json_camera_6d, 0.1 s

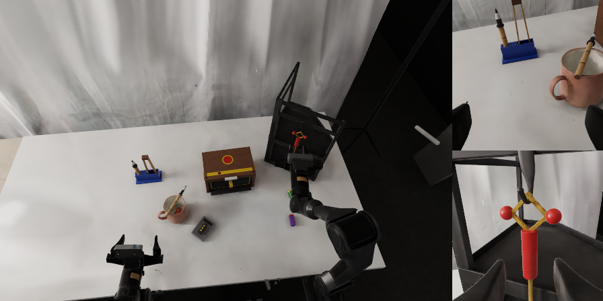R 259 -8 1012, 9 -81 58, 100 7 -7, 42. L -280 290 904, -7 -55 83, 99 7 14, 100. Camera 1057, -1 -57 -82
{"right": {"position": [0.259, -0.008, 1.012], "rotation": [-0.015, -0.579, -0.815, 0.995, 0.068, -0.067], "gripper": 0.042}, "left": {"position": [-0.280, 0.290, 0.904], "rotation": [0.137, -0.830, -0.541, 0.988, 0.074, 0.137], "gripper": 0.100}}

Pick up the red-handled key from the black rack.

{"right": {"position": [0.260, -0.016, 1.020], "rotation": [-0.007, -0.586, -0.810, 0.996, 0.072, -0.060], "gripper": 0.042}, "left": {"position": [-0.280, 0.290, 0.904], "rotation": [0.137, -0.830, -0.541, 0.988, 0.074, 0.137], "gripper": 0.100}}
